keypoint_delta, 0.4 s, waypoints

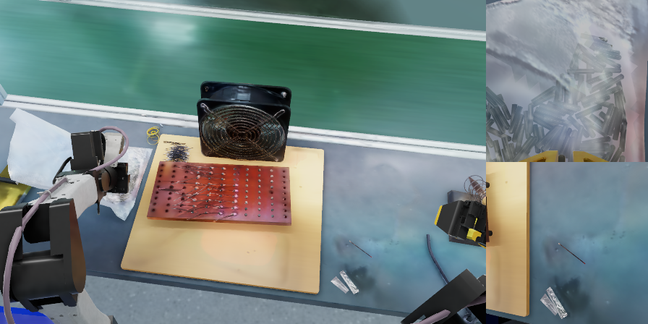R 390 742 346, -39 76 52, 85 52 -12, 94. L -300 910 562, 1 80 60, 100 2 -5, 5. Camera 968, 0 84 55, 100 0 0

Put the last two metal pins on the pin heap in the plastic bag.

R500500500500500500500500500 L499522500501508486511509487
